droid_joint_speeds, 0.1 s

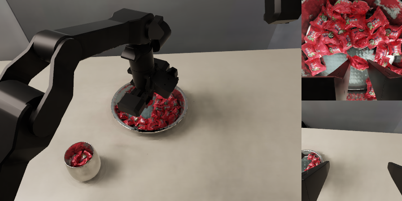R joints -1 70 77 -46 -1 0, 351 -286 309, 78 0 -63, -1 -100 -1, 86. L joints -35 139 125 -69 0 89, 411 -9 56, 12 -7 -99, -82 56 -14, 22. Camera 0 16 464, 71 -6 -70, -11 -99 -3

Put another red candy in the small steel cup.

[0.00, 0.00, 0.00, 0.00, 0.00, 0.00, 0.00, 0.02, 0.06, 0.12, -0.09, 0.00, -0.02, 0.80]
